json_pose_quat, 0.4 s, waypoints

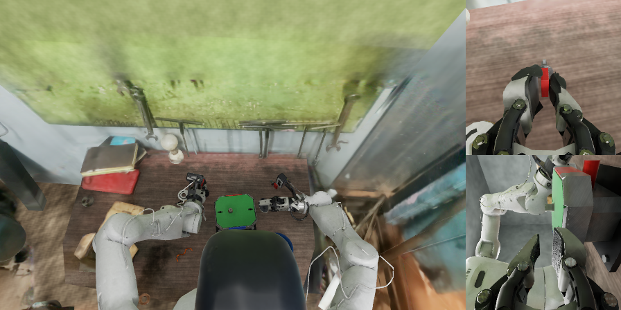R 454 -117 120, 1 100 -3, 0 -3 -100, 14. L 580 141 28, 87 -14 -47, -16 -99 0, 8. Camera 78 20 1211, 49 -1 -87, 1 -100 2
{"right": {"position": [0.454, -0.117, 0.120], "rotation": [0.695, -0.719, 0.002, -0.003], "gripper": 0.014}, "left": {"position": [0.580, 0.141, 0.028], "rotation": [0.043, 0.854, -0.069, 0.515], "gripper": 0.008}}

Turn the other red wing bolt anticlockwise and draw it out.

{"left": {"position": [0.580, 0.139, 0.024], "rotation": [0.045, 0.853, -0.073, 0.515], "gripper": 0.026}}
